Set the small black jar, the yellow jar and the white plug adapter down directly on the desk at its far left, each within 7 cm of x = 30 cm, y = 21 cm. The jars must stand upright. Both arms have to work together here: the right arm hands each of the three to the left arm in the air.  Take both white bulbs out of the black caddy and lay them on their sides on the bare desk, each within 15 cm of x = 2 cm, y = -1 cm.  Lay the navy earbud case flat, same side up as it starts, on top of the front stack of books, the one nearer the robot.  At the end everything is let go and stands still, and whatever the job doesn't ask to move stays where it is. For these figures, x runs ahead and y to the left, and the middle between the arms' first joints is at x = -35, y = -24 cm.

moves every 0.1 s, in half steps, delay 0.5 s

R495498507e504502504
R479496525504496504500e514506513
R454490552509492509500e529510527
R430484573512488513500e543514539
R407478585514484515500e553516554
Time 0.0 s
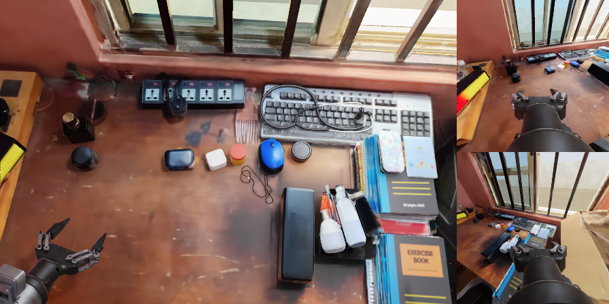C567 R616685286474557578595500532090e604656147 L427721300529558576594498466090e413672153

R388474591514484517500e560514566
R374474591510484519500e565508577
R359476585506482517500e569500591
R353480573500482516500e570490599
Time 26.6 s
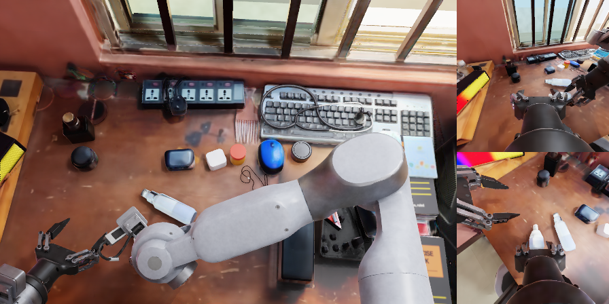C567 R456741291477595521570501572065e558646301 L427721300529558576594498466090e413672153

R556432536
R556434532
R558436536
R559438538
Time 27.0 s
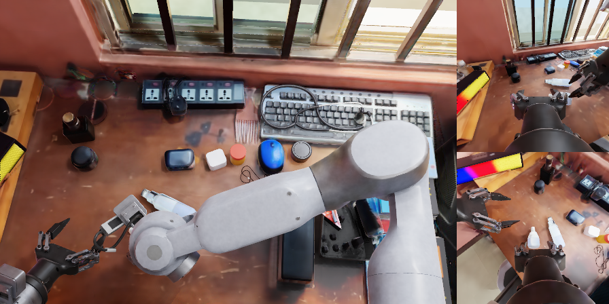C567 R461725294477595521570501572073e565635301 L427721300529558576594498466090e413672153

R535462522e536456482
R509488505e507472493
R502502496
R502502496
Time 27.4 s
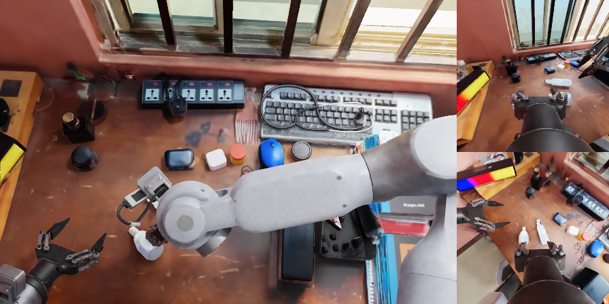C567 R472713301477595521570501571073e577626299 L427721300529558576594498466090e413672153

hold
hold
hold
hold
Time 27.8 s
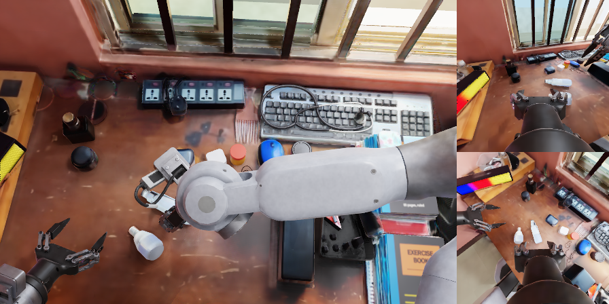C567 R477707305477595522570501571073e585619295 L427721300529558576594498466090e413672153

R502504504e498496500
R508514513e500490498
R515526528498504498500e502484496
R528540547498508498500e503478494
R541548562498510498500e507470491
R559556572498510496500e511464487
R574556584500510496500e510460485
R593556590500512496500e512458483
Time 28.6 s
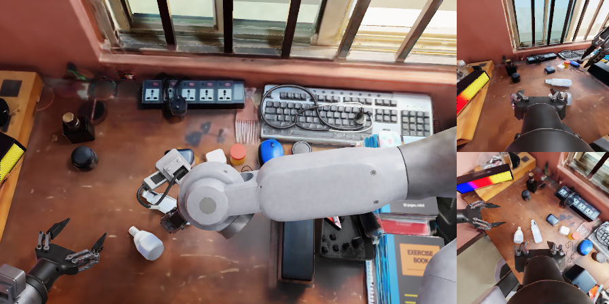C567 R478709305476595521570502572073e585618295 L427721300529558576594498466090e413672153

R611550594500512496500e514456480
R627544592499510494500e514456478
R639534589499510494500e514458478
R646524580499510494500e511460477
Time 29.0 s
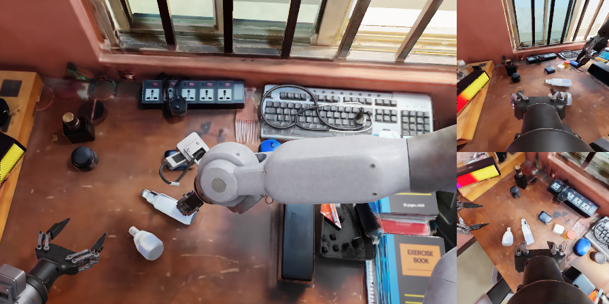C567 R488721319478596519574503568073e586611292 L427721300529558576594498466090e413672153

R649514569499510492500e511462477
R643506554499508492500e510466479
R632498543499506494500e510472481
R612494531499506494500e508478483
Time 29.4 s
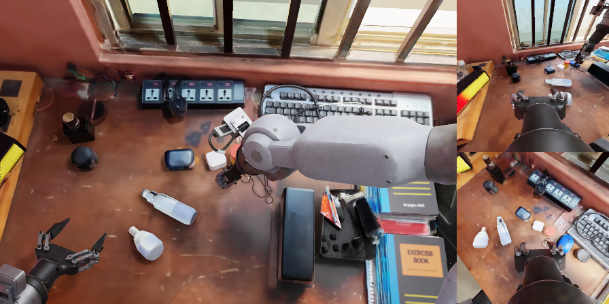C567 R508729333480596519577503564073e588603289 L427721300529558576594498466090e413672153

R585494522499504494500e505484487
R550496514e501490494
R523498509e502496498
R507498505
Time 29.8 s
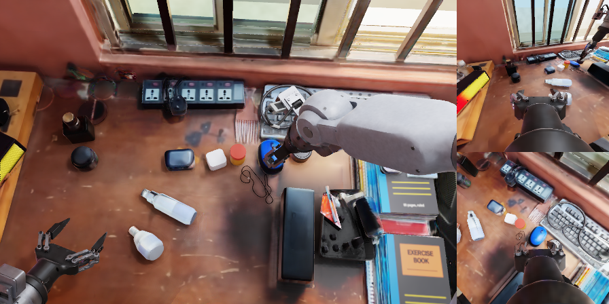C567 R539732345485597517580502560073e591595284 L427721300529558576594498466090e413672153

R502498504
R502498504
R502498504
hold
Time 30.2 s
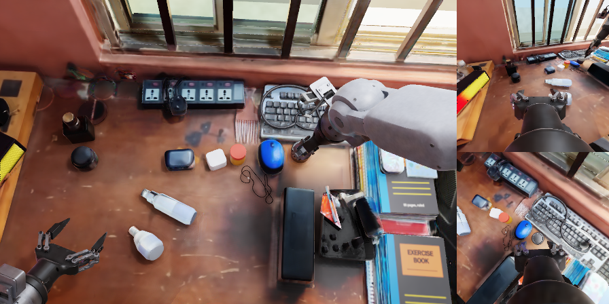C567 R550731348488598517581500558073e591593282 L427721300529558576594498466090e413672153

R501510506
R497522506
R494530505e464506522
R495530507e458502523
R503530506
R502532504
R496532504
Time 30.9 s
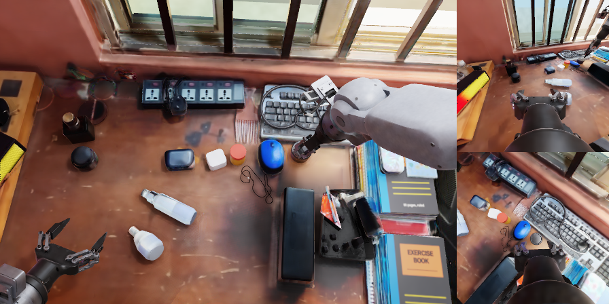C567 R550733349488598517581500558073e590593283 L427721300529558576594498466090e413672153

R497526506
R498514504500502500465
R498504502500502500465e488498503
R498500500500500500475e488496503
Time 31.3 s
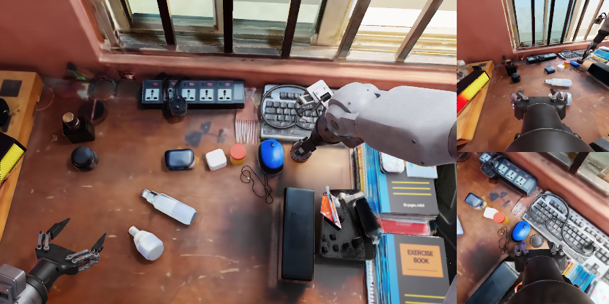C567 R549739350488598517581500558073e586596287 L427721300529558576594498466090e413672153

R500500500500500500487
R500500500500500500487
R500500500500500500487
R500476500
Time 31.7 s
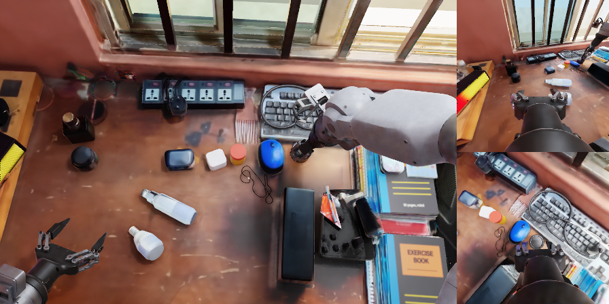C567 R549742351488598517582500558058e585598288 L427721300529558576594498466090e413672153

R500450500
R480430502500496500490
R462426500500492500490
R442428503500488502490
R436432503500486502490e456454487
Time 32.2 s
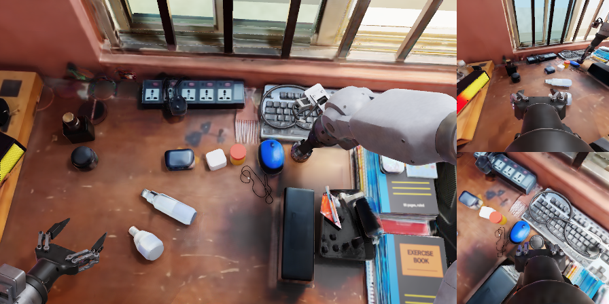C567 R549741351488598517582500558052e583596288 L427721300529558576594498466090e413672153

R434436504500484500490e448458490
R436438505502484498490
R462464506502492500490
R486488504
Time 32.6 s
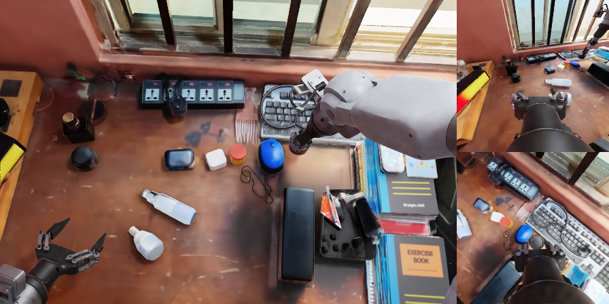C567 R545728351487598517580500561052e582589285 L427721300529558576594498466090e413672153

hold
hold
hold
L528498513502502500500
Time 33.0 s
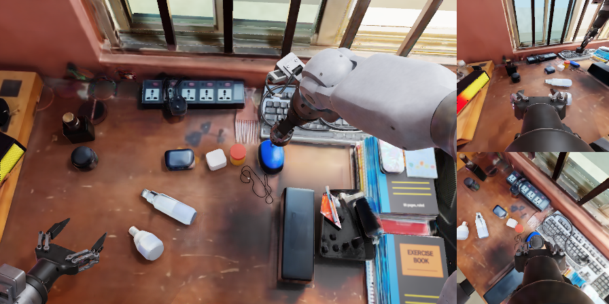C567 R532716352486598515573500568052e574582282 L427721300529558576594498466090e413672153

L555494524506506499500
L548492519504506498500
L546492519504506498500e468500518
L557492526506506497500e459504527
L573492526506510497500
L548494517504506498500
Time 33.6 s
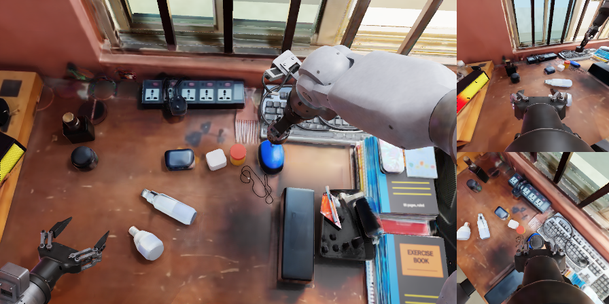C567 R531715352485598515573500569052e573581282 L431721303530557576593499464090e411673154

L546494519504506498500
L557494526504506498500e466518538
L572490530506508497500e459520549
L548494515504506498500
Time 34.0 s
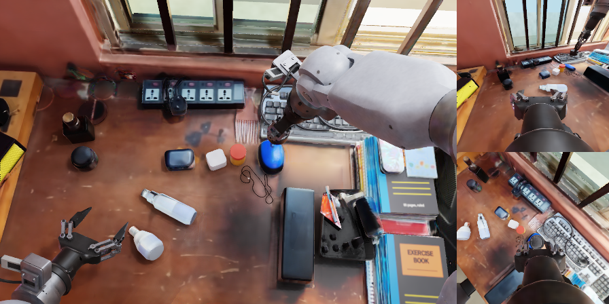C567 R531715352485598515573500569052e573581282 L440720307533555577592499462090e407675158

L548494517504506498494
L557494526506506497494e475526547
L570490530506508497500e471530560
L544496515502506498500
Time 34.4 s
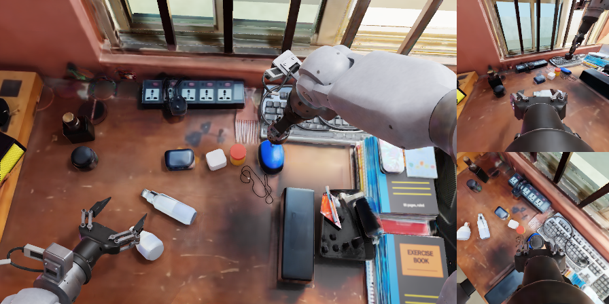C567 R531715352485598515573500569052e573581282 L452718312537552577591499457090e402680166

L546494517504506498500
L557498524506506497500e484526554
L570494528506508495500e482532569
L544498515502506498500
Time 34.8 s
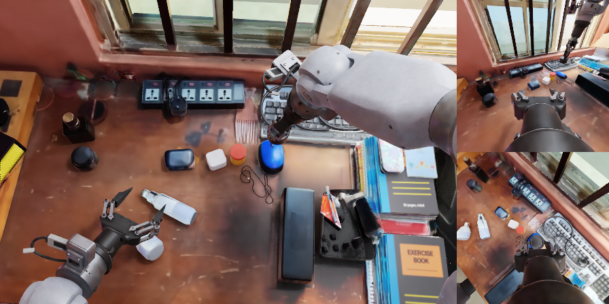C567 R531715352485598515573500569052e573581282 L463717317540549577589499454084e398684174

L544496517502506498500
L557496524504508498500
L568492530506508497500e498532571
L540498519e486510554
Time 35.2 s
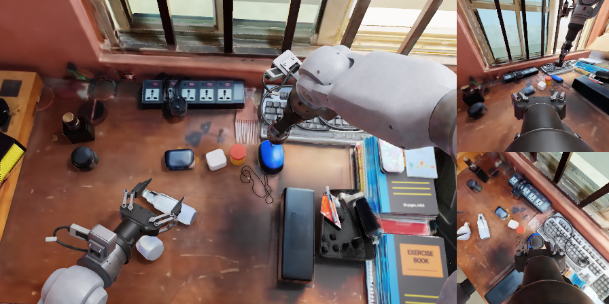C567 R531715352485598515573500569052e573581282 L473716321545545577587499450084e396690183

L544498517504506498495
L557496524506506497495
L568492530506508497500
L542496517e498512553
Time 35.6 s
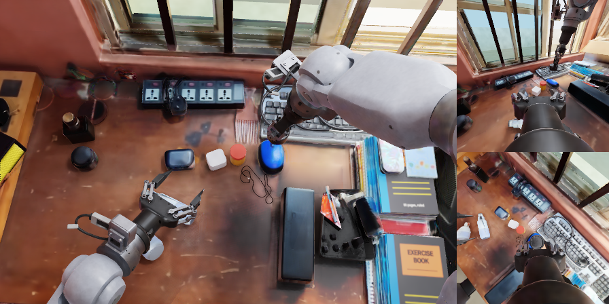C567 R531715352485598515573500569052e573581282 L484714326548542577585499447084e397696193

L542496519504504498500e494506555
L557496524504506498500
L570494528504508496500
L542496519504504498500
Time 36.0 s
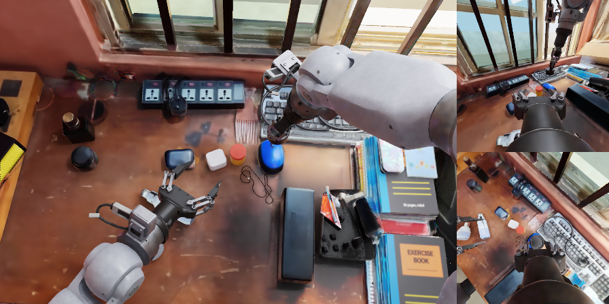C567 R531715352485598515573500569052e573581282 L493714329552540576583499444080e398700203

L540498518504504500500e505506546
L549498521504506498500e504504556
L549496521504506498500
L538498518502504498500
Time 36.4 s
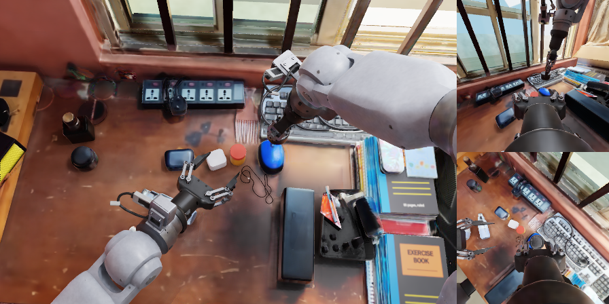C567 R531715352485598515573500569052e573581282 L505712335556536574580499440080e400704215

L527498511
L521500510502502500500e496496535
L521500510e490492537
L519500508502504500500
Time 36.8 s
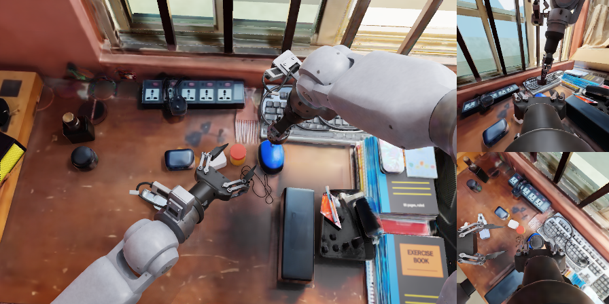C567 R531715352485598515573500569052e573581282 L514711339559533573578500437080e403706224

L517500504
L511502505
L513498505e495492525
L513500507e489490529
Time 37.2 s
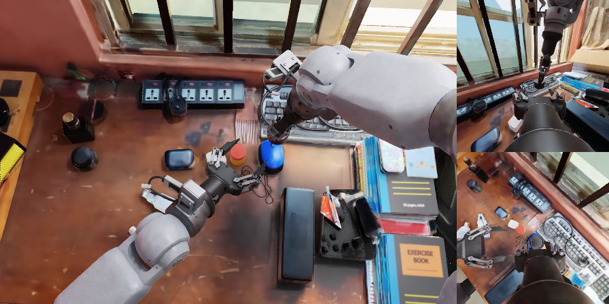C567 R531715352485598515573500569052e573581282 L518711341560532573577500437080e405707229

L513498507502502500500
L508500503
hold
Le493494509
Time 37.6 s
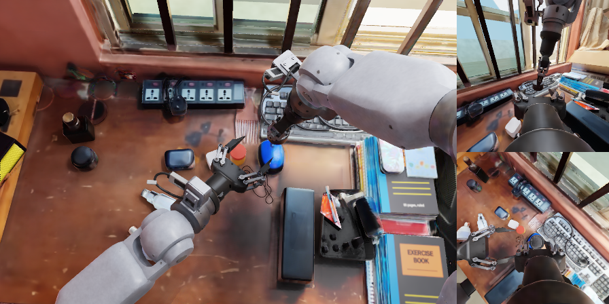C567 R531715352485598515573500569052e573581282 L521711342561531572577499436080e405707233

Le493494509
hold
hold
hold
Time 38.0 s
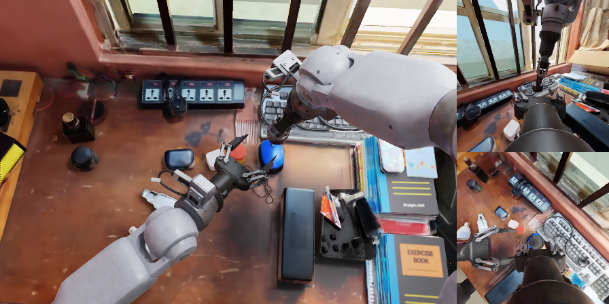C567 R531715352485598515573500569052e573581282 L523711343562531572576499435080e405706236

L511506511
L523512522
L528514529
L526512529e513498541
